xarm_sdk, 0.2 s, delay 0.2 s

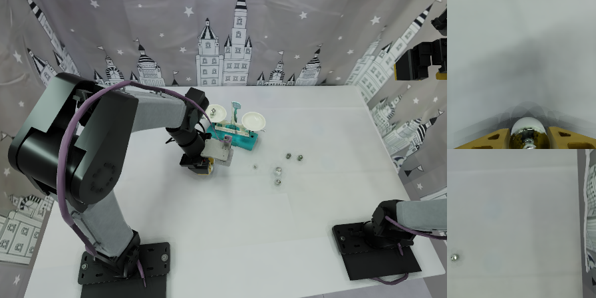R 272 -359 313, 46 -2 -89, -3 -100 0, 94. L 233 101 29, -15 -39 -91, -94 33 1, 23. Camera -73 127 626, 51 -11 -85, -11 -99 6
right.set_servo_cartesian([271.8, -358.9, 312.5, 179.9, -27.5, -1.8])
right.set_gripper_position(850)
left.set_servo_cartesian([232.8, 101.1, 28.5, 179.3, -25.0, -108.9])
left.set_gripper_position(204)

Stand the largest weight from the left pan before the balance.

left.set_servo_cartesian([232.2, 101.0, 26.6, 179.1, -25.0, -108.8])
left.set_gripper_position(323)
